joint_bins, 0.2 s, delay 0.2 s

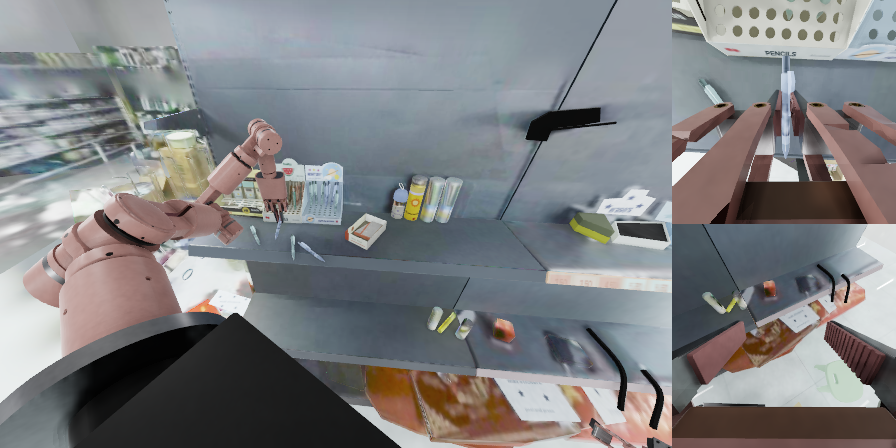R joints -102 85 115 -97 32 45 -16, 566 -443 -216, 72 3 -69, 1 -100 -3, 81. L joints -124 -52 89 -102 -43 125 -58, 504 599 57, 14 11 -98, 57 -82 -1, 9. Torso joints 379. Base. Head 34 34. Camera 48 29 529, 67 47 -58, 57 -82 0

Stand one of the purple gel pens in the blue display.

128 128 128 128 128 128 128 255 136 126 164 94 173 120 104 16 128 128 128 128 128 128
